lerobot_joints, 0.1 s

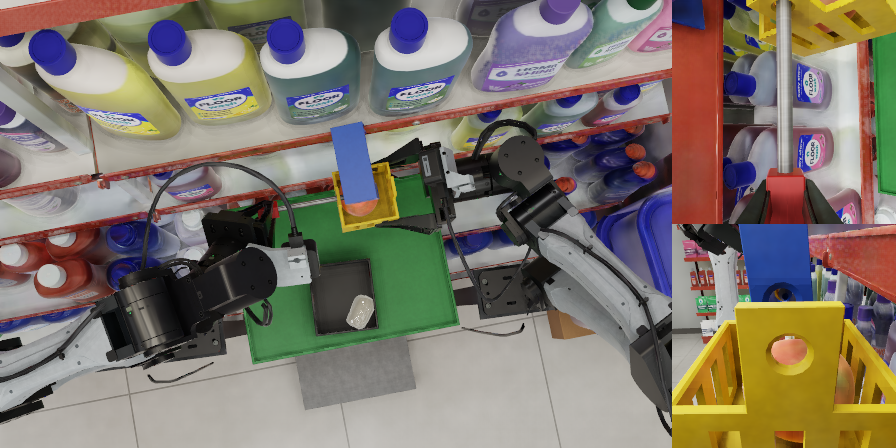R joints 29 53 23 30 -64 1, 145 -55 257, -6 100 0, 100 6 -2, 74. L joints -76 59 77 -67 -28 33, 135 94 309, 60 -46 -66, -76 -4 -65, 16. Camera -4 23 1370, 11 -1 -99, -13 -99 0
{"right_j1.pos": 29.3, "right_j2.pos": 53.2, "right_j3.pos": 23.3, "right_j4.pos": 30.2, "right_j5.pos": -64.1, "right_j6.pos": 1.5, "right_grip.pos": 75, "left_j1.pos": -76.2, "left_j2.pos": 58.7, "left_j3.pos": 77.5, "left_j4.pos": -67.4, "left_j5.pos": -28.1, "left_j6.pos": 32.6, "left_grip.pos": 16}

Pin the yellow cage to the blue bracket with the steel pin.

{"right_j1.pos": 29.2, "right_j2.pos": 53.8, "right_j3.pos": 23.8, "right_j4.pos": 30.4, "right_j5.pos": -64.6, "right_j6.pos": 1.4, "right_grip.pos": 33, "left_j1.pos": -77.1, "left_j2.pos": 61.7, "left_j3.pos": 79.2, "left_j4.pos": -66.0, "left_j5.pos": -27.9, "left_j6.pos": 31.0, "left_grip.pos": 0}
